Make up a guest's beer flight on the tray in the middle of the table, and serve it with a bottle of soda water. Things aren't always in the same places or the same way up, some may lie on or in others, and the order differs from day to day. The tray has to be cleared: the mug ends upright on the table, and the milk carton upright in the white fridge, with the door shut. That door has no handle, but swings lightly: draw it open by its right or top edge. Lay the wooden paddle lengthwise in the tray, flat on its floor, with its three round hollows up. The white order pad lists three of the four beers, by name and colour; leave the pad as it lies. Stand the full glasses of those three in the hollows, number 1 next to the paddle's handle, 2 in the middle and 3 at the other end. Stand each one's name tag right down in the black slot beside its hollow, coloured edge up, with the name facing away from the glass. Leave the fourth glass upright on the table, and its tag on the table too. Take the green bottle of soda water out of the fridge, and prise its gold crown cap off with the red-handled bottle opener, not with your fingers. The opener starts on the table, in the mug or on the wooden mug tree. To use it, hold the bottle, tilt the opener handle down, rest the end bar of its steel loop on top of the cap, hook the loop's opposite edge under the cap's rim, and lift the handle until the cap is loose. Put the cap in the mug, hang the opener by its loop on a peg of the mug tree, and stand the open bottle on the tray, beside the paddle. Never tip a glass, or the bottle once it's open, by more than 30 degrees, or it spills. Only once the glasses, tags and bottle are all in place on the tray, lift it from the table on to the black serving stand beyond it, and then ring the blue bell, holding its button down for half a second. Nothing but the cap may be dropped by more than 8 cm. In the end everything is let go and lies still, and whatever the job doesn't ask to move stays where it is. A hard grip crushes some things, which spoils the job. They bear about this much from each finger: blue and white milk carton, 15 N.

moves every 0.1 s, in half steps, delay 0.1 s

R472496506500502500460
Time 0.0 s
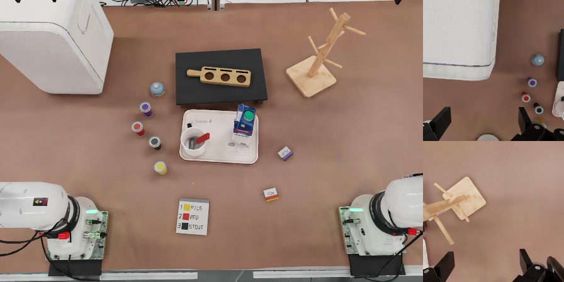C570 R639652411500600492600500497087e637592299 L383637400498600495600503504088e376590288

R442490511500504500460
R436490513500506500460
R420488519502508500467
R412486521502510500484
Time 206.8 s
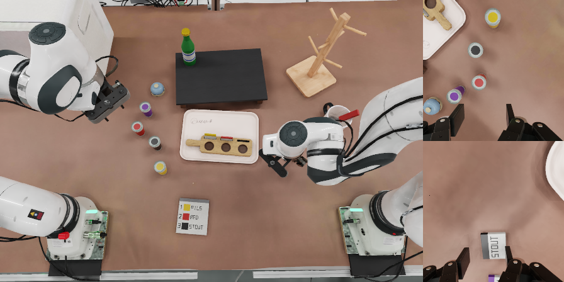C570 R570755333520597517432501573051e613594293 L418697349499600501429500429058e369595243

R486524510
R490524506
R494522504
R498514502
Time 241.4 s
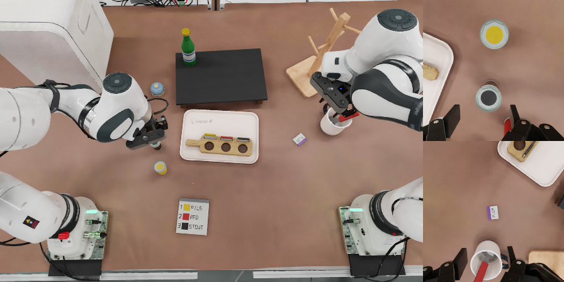C570 R589697352500600501443499582058e650593257 L441734343500600500407500464068e382589277

R496502506
R496502504
R496502504
R496502504
R496502504
R496502504
R496502504
R496502504
R498500504
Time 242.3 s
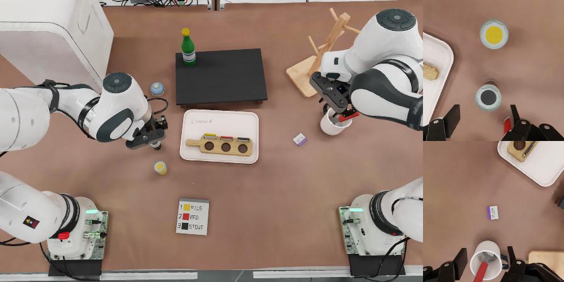C570 R589697353500600500443500582058e650592258 L441734343500600500407500464068e382589276

hold
hold
hold
hold
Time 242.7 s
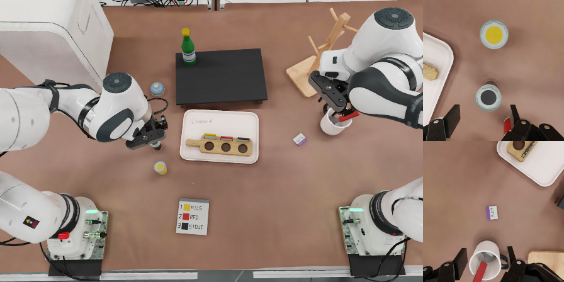C570 R588697353500600500443500582058e649592259 L441734343500600500407500464068e382589277

hold
L498522496
L498542494
L500542494
L504552496
L508556498
L512558498
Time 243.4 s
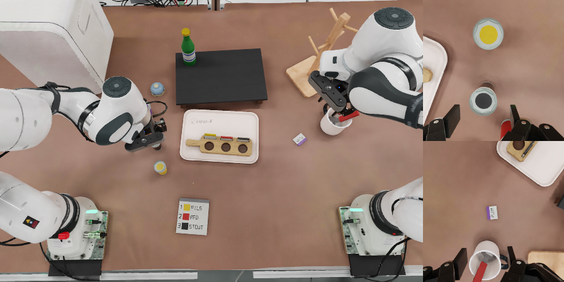C570 R588697353500600500443500582058e649592259 L440737342500600500406500465068e383589278

L512552500
L512548500
L510542502
L510538504
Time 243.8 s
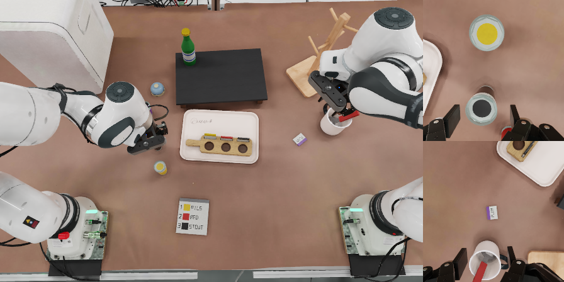C570 R588697353500600500443500582058e649592259 L440743342499600500406499465068e386590283

L508538504
L508536504
L508536506
L506532506
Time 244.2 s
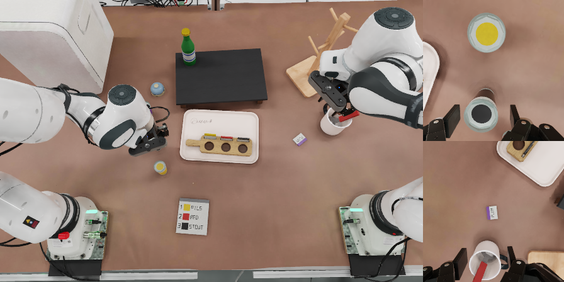C570 R588697353500600500443500582058e649592259 L441745341499600500406499465068e387591286

L506528506
L506522508
L506520508
L506518510
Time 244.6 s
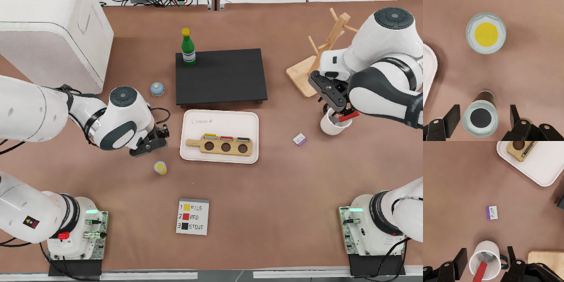C570 R588697353500600500443500582058e649592259 L441747341499600500406499465068e388591288

L506518510
L504518508
L504514506
L504508506
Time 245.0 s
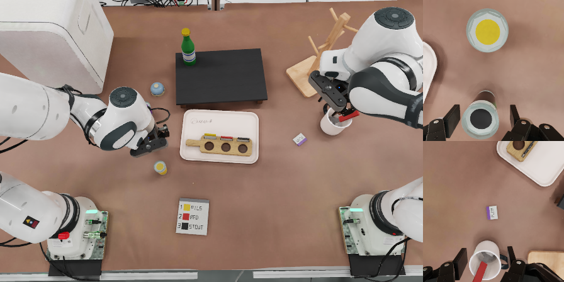C570 R588697353500600500443500582058e649592258 L441749342500600500407500464068e389592290

L504502504
L502496502
L500494500
L498494498
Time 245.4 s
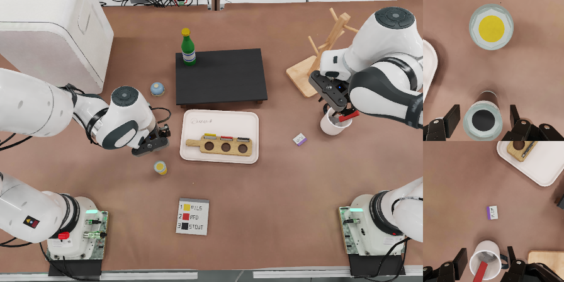C570 R588697353500600500443500582058e649592258 L442749342500600499407500464068e390592291

L498496498
L498496498
L498496498
L498496498
L498496498
L498496498
L498496498
L498496498
L498496498
L498496498
L498496498
L498496498
L496498496
L498498496500500502460
L498500496500500502460
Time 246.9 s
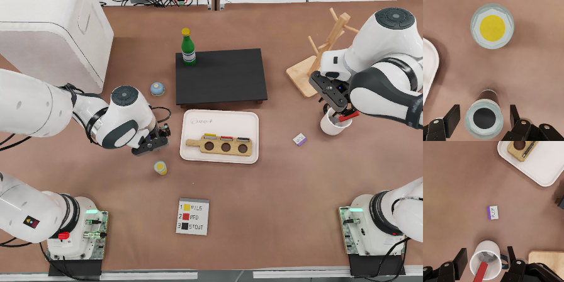C570 R589697353500600500443500582058e649592258 L442749343500600500407500464067e389592291

L498500496500500500460
L500500498500500500460
L500500498500500500460
L500500498500500500460
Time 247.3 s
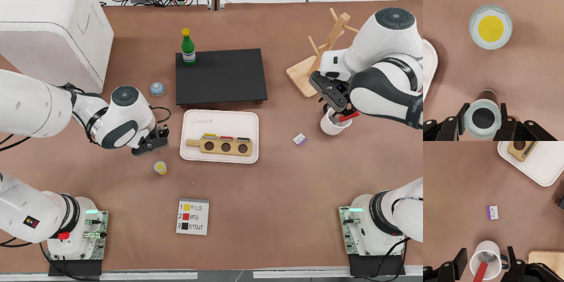C570 R589697353500600500443500582058e649592258 L441749342500600500407499464044e389592291

L500500498500500500460
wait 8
L502478500
L502454500
L520432500500504498490
L540414498502508498490
